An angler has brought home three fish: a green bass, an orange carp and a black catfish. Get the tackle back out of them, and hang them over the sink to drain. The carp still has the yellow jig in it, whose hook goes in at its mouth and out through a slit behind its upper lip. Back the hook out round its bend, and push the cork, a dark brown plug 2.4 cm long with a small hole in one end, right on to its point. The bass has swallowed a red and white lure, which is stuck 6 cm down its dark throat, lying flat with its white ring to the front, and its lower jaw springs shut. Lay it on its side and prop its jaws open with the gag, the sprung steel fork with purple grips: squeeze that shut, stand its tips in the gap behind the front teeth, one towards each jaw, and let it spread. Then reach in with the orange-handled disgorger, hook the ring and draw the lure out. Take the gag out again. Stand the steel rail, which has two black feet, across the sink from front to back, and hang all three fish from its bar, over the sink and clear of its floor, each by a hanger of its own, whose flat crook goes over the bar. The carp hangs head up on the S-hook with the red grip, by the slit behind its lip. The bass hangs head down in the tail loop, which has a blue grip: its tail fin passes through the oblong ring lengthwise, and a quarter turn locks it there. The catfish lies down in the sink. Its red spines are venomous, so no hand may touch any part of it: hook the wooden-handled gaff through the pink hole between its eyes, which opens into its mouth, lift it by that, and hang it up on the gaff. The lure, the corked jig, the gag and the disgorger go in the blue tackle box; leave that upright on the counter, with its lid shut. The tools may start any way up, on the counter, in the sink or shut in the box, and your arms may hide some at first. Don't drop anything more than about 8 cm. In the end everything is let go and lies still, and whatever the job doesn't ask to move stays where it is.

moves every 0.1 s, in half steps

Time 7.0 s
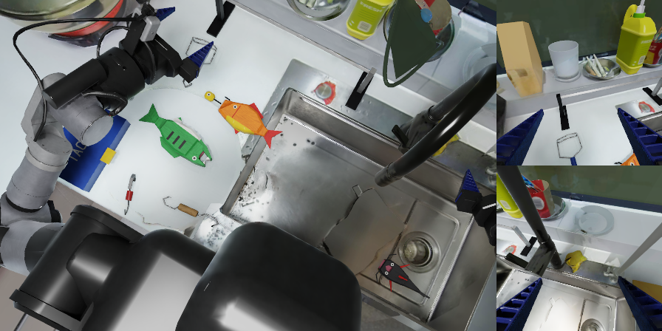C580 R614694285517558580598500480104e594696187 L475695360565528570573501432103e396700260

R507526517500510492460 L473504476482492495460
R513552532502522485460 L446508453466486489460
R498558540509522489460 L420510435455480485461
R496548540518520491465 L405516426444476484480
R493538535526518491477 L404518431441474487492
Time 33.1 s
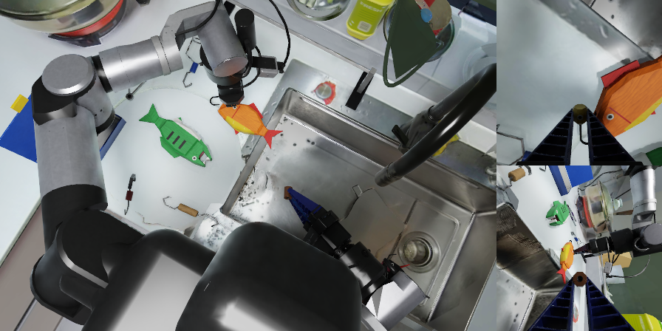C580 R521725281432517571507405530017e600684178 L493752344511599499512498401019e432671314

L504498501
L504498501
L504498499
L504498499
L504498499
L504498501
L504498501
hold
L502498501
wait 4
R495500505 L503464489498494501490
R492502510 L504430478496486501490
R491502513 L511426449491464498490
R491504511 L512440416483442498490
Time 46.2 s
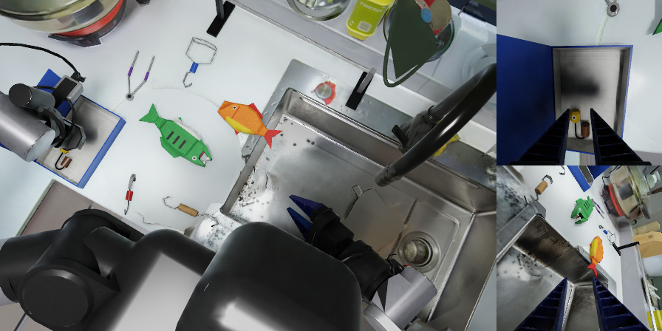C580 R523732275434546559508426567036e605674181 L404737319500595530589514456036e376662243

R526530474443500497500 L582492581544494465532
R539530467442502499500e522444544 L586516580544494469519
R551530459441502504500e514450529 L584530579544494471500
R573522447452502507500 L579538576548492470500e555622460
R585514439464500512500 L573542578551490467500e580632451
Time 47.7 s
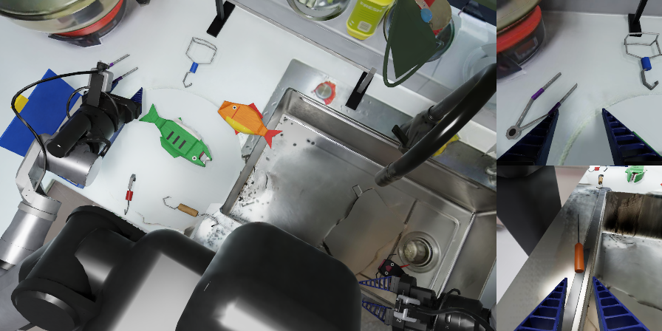C580 R560747229415549519522500598036e607658174 L430747350525556579595500470061e393697233

hold
hold
L498500507494514510460
L496500516487530522460
L491502519485534529467
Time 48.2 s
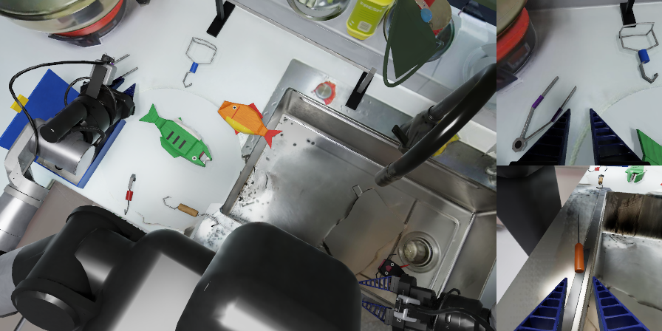C580 R560747229415549519522500598036e607658174 L430747351529561574591506459028e388691240

L490502517485534529486
L490502517483534528495
L490502517483534529500
L489502520485534529500
L490502517485532527500
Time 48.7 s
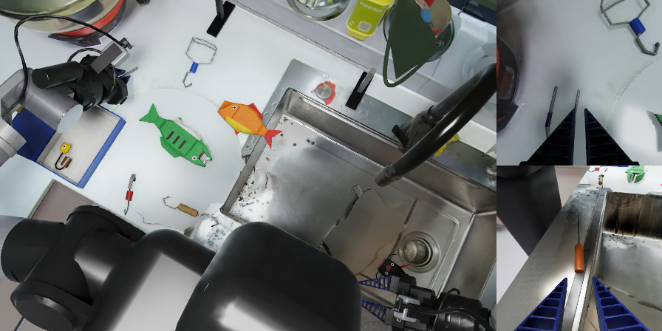C580 R560747229415549519522500598036e607658174 L428747356531580551566520428014e380670265

L488512518486528525500
L492522517489526522500
L492526508493512512500
L496522501
L497518497
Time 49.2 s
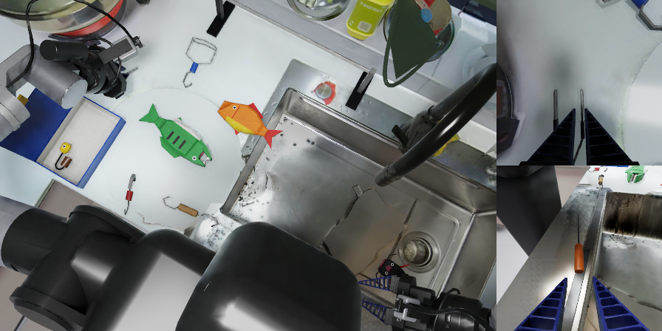C580 R560747229415549519522500598036e607658174 L427751359527587542553523418014e382666275

L499512498
L500506500500500500486
L499504498500500500486
hold
hold
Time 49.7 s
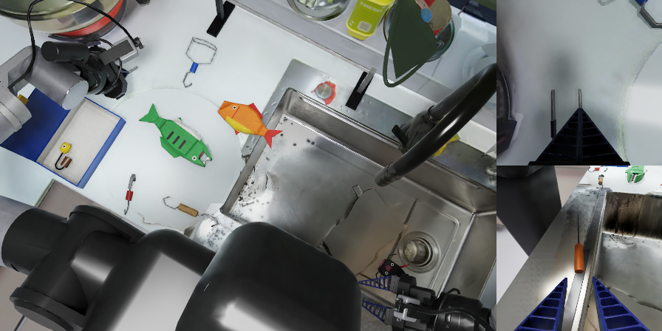C580 R560747229415549519522500598036e607658174 L427752359527587542553523418002e383667276

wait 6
L511494503500484500498
L521486509500470500498
L539486512499464498498
L542492518499456498498
L546494518502456499498
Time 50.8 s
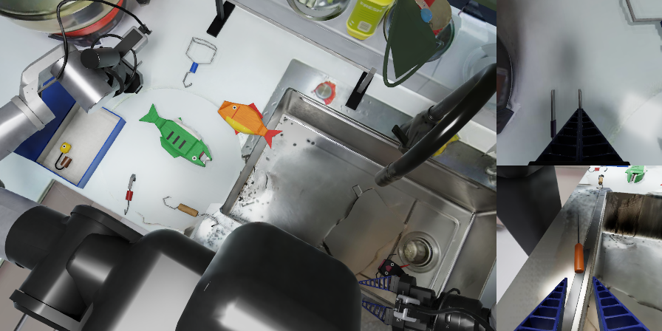C580 R560747229415549519522500598036e607658174 L432751362511587548578523441002e387674280

L547494520502456499498
L544500517501460498498
L540504518502462499498
L524506510500478500498
L514502505
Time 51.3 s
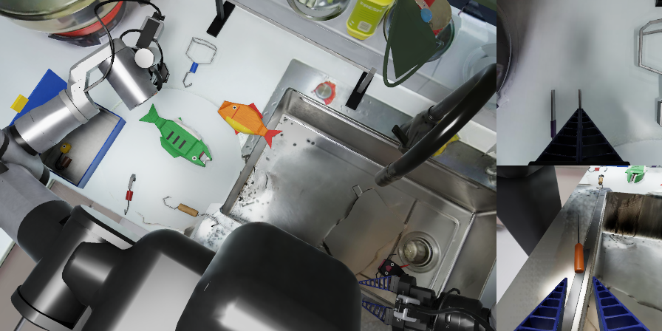C580 R560747229415549519522500598036e607658174 L440752365497587550592523467002e397685287

L499500502500500500514
L501500502500500500511
L501500502500500500507
hold
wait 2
L501482502
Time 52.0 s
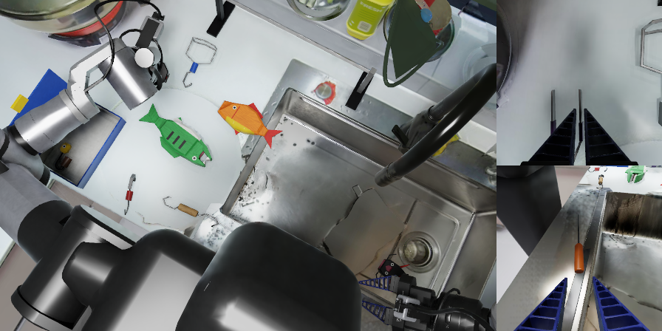C580 R560747229415549519522500598036e607658174 L440752364497587549592522467013e396685285

L500466500
L488470487517502485540
L476486471531504471540
L457506449533504468535
L460506453533504468516
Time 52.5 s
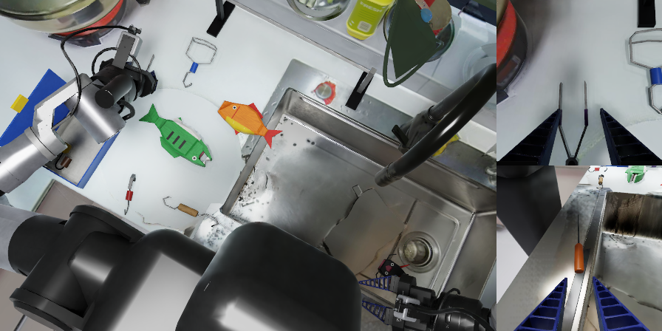C580 R560747229415549519522500598036e607658174 L436748359516572567594510467059e385683266

L458510451533504468505
L459510455533504468500
L467510472516500483500
L481508491
L499496502
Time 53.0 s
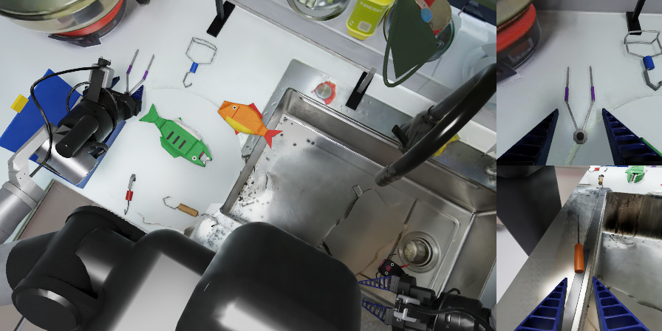C580 R560747229415549519522500598036e607658174 L430749352528556578594500466062e383684243

hold
hold
L503504510
L505508517
L507510517
L503508512500498500500
